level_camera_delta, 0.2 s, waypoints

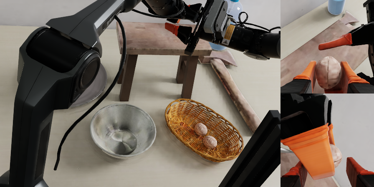R 150 431 706, -92 2 40, 35 -46 82, 53. L 141 418 700, 42 69 59, 83 -3 -55, 31. Camera 704, 10 71 70, 99 -14 0

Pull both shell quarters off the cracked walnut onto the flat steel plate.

R500500500500500500487 L500500500500500500494
